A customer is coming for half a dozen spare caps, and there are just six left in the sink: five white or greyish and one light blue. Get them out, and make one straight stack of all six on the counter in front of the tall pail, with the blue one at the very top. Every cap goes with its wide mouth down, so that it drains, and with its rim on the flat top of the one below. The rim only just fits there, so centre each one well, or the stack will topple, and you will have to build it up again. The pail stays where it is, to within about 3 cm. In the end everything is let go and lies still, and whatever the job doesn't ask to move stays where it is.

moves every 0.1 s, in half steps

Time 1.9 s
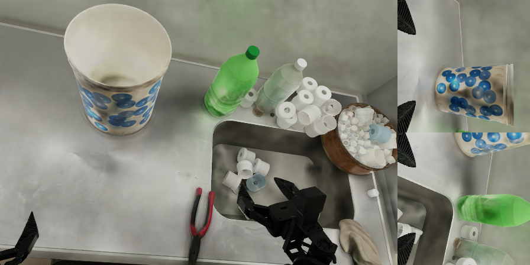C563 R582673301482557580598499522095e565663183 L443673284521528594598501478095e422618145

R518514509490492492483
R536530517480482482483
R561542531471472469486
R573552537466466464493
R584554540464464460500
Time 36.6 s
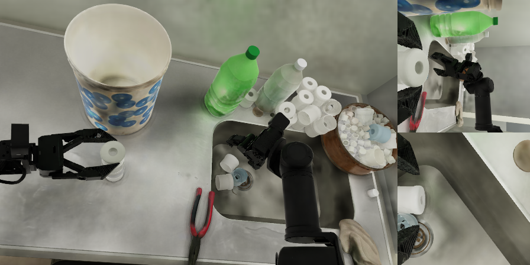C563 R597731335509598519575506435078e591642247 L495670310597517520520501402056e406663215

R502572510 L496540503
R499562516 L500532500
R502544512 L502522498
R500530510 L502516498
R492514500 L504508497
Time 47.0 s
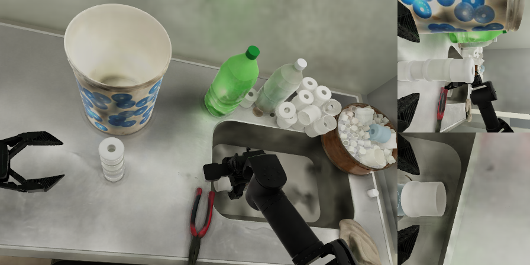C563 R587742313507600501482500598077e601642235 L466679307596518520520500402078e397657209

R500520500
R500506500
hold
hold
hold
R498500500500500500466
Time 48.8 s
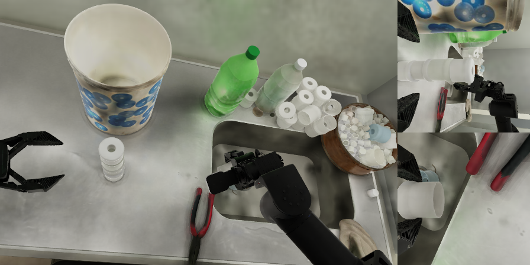C563 R579707315507595529457476587055e616627223 L466679307596518520520500402078e397657209

R465368489547450489490
R455376491547450489490
R447386488547450489490
R434404487547450489490
R428416486546450487490
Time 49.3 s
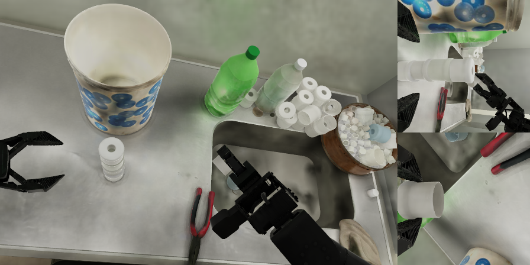C563 R564676315491571569423451541055e625604211 L466679307596518520520500402078e397657209

R415436484545450489490
R407448486545450489490
R401454485543452489490
R398454488543452491490
R394452490546450493490
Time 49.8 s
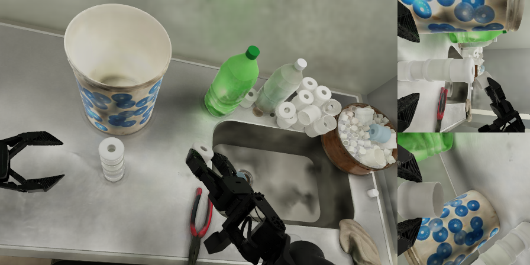C563 R538659313460539583413455479055e626603209 L466679307596518520520500402078e397657209

R399452494546452493490
R399450496546452493490
R397446496547452493490
R388448500547452493490e467600517
R378448502550452494490e453616530
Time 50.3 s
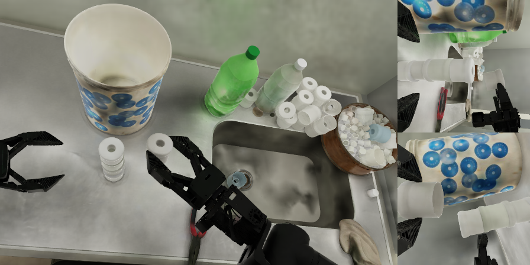C563 R509647310425511566434483427055e621620212 L466679307596518520520500402078e397657209

R383466505538466498490
R387484504528474498490
R408490500518480500490
R437492502513488502490
R470496502506494501490
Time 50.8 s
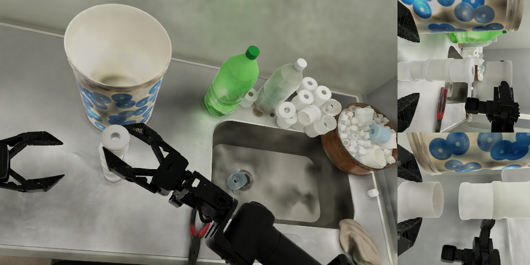C563 R488645311414501552448500414055e609638221 L466679307596518520520500402078e397657209

R490498500
hold
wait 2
R495518505498500500490
R491536508496500503490
R493538505
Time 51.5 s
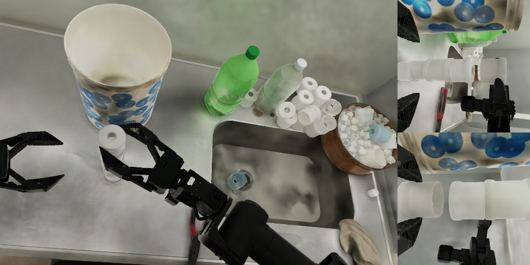C563 R486647312414500551449500414055e607641222 L466679307596518520520500402078e397657209

R496534501
R498522500
R500516498
R500508498
R500504498
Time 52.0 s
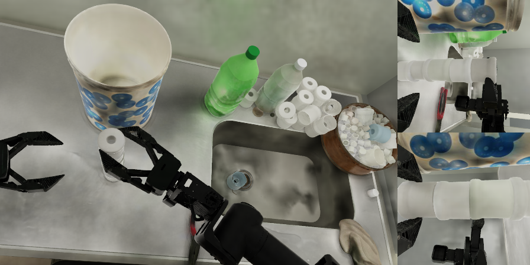C563 R486652312414500551449499414055e605643221 L466679307596518520520500402078e397657209

hold
hold
R500502500498500498523
R500502500498500498523
R502500500500500500519
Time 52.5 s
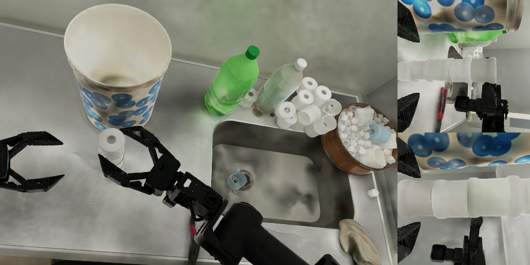C563 R485653312414500551449498414073e606642220 L466679307596518520520500402078e397657209

R502498502500502502508
R531496484
R558494466
R593508465488514500500
R612522470478526500500
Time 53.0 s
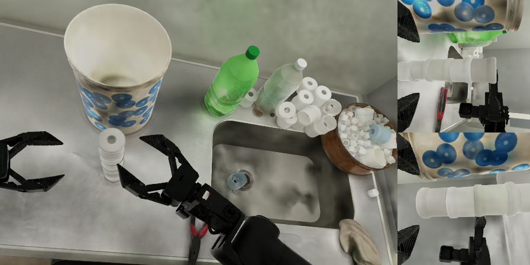C563 R499652307418501557443493418077e613634214 L466679307596518520520500402078e397657209

R607544485466538503500
R598558499456548505500
R588560501454550507500
R586554503457550509500
R589554505455550509500
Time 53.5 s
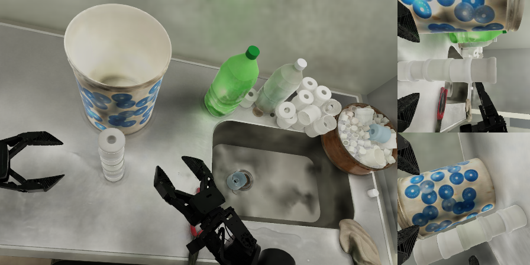C563 R522664308446521581418467454077e621622205 L466679307596518520520500402078e397657209

R589552505455550509500
R587548507457550509500
R585546508459550508500
R585544509459550508500
R584542512459550510500
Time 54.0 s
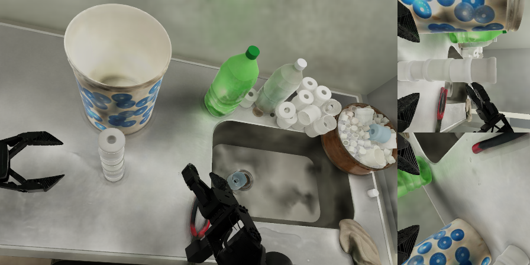C563 R548681309486557581414453519077e621621205 L466679307596518520520500402078e397657209

R585538516461550510500
R587538517461552508500e478546514
R587540519461552508500e473556520
R585542520461552510500
R586548522461552510500
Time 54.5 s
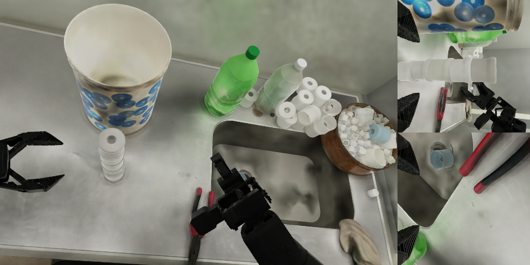C563 R571695310514585551439467572077e615632211 L466679307596518520520500402078e397657209

R584550524461554510500
R584566520461554510500
R580580521463552509500
R562588516467544507500
R545590511473534505500
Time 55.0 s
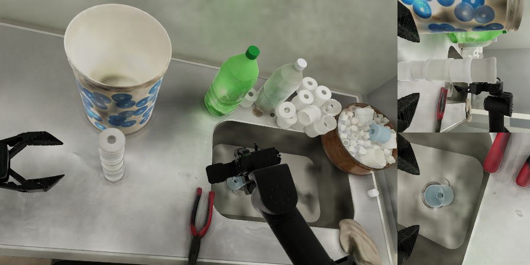C563 R590712313522596515475491597077e606642223 L466679307596518520520500402078e397657209

R526570507481524506500
R520548506487516505500
R507522505494508501500
R501506504
hold
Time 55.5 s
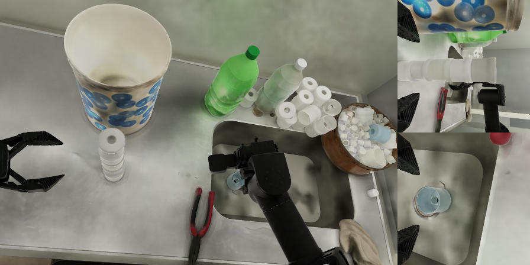C563 R594723314521598502488501599077e600645230 L466679307596518520520500402078e397657209

hold
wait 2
R508532498
R516562499
R517574495
R514570497
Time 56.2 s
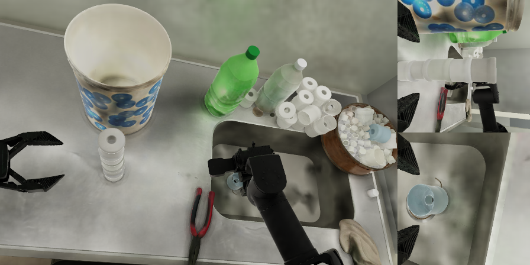C563 R597735314521598502488500599077e597647231 L466679307596518520520500402078e397657209

R508554498
R506538501
R502518502
R500504500
hold
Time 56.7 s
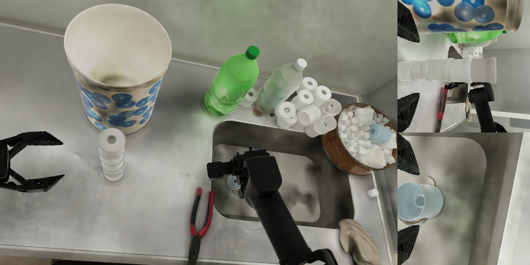C563 R598741314521598502488501599077e595648233 L466679307596518520520500402078e397657209

hold
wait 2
R500500502500498502462
R500500502500498502462
R504500499500500500469
R504500499500502500486
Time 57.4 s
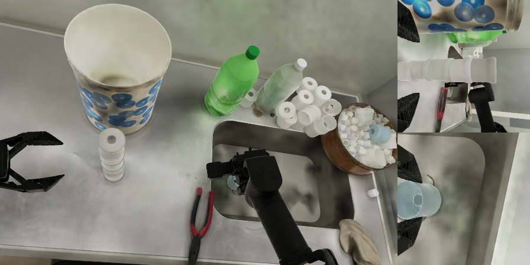C563 R598741314520598502487501599055e595648232 L466679307596518520520500402078e397657209

R504500499500500500486
R504500499500500500486
R500466500 L508484500499500496500
R498432500 L516470501498500492500
R483396505507498507490 L525456503497500486500
R470378504511496514490 L529450504495500485500
